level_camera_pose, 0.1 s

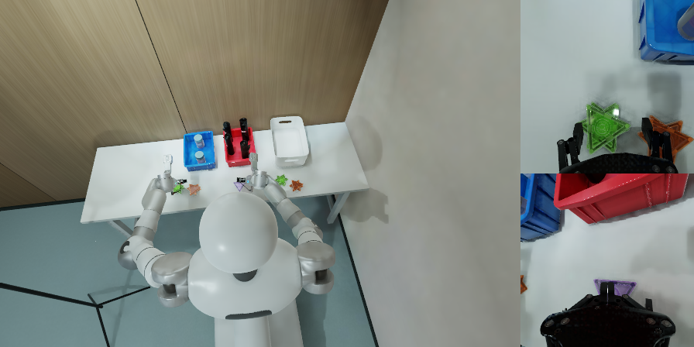R -129 1340 773, -44 78 44, 89 43 12, 0. L -480 1321 750, -11 87 49, 97 -1 23, 71. Camera 1385, -1 85 52, 100 2 0
R468835443456578544589543512000 L380830438489587549597499523071

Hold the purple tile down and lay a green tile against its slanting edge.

R467836443456579544589543511000 L379831438489587549597500523071
